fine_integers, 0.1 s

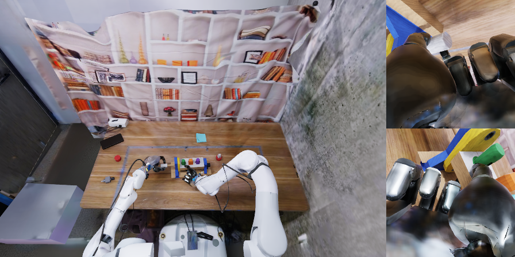R 543 51 99, 90 42 -12, 12 2 99, 27, tips 43 -149 238, 44 -186 237, 36 -146 143, 59 -145 137, 72 -151 119. L 558 193 97, 7 -46 -88, 99 16 -1, 19, tips -41 159 222, -42 192 222, -21 159 126, 2 160 127, 18 171 111. Camera -65 37 1289, 62 -3 -78, -2 -100 2
54288,5110,9929,10609,16208,14705,2714,4302,-14856,23783,4417,-18555,23717,3604,-14577,14288,5936,-14541,13747,7181,-15109,11863,55833,19349,9739,17740,20891,-4494,1862,-4094,15938,22175,-4246,19240,22182,-2075,15950,12645,176,15997,12662,1810,17137,11109

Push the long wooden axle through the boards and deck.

54292,5108,9933,10630,16215,14706,0,4310,-14847,23782,4421,-18543,23712,3592,-14590,14273,5936,-14541,13746,7180,-15110,11863,55854,18477,9662,17738,20903,-4506,0,-4118,15890,22197,-4229,19186,22167,-2075,15950,12644,178,15996,12665,1809,17139,11107
